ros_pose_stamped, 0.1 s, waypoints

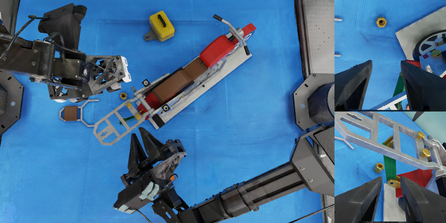R -88 52 120, 85 48 -22, 53 -70 49, 20. L 13 121 156, 13 -21 -97, 24 -94 24, 31. Camera -141 5 675, 19 -3 -98, 1 -100 4
right_pose: {position: {x: -0.0876, y: 0.0518, z: 0.1201}, orientation: {x: 0.678, y: 0.390, z: 0.623, w: 0.002}}
right_gripper: {position: 0.0196}
left_pose: {position: {x: 0.0130, y: 0.1211, z: 0.1557}, orientation: {x: 0.984, y: 0.130, z: 0.053, w: 0.114}}
left_gripper: {position: 0.0306}

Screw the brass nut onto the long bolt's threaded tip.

right_pose: {position: {x: -0.0885, y: 0.0515, z: 0.1203}, orientation: {x: 0.677, y: 0.391, z: 0.624, w: 0.003}}
left_pose: {position: {x: 0.0349, y: 0.1357, z: 0.1020}, orientation: {x: 0.932, y: 0.357, z: 0.012, w: 0.056}}
left_gripper: {position: 0.0319}
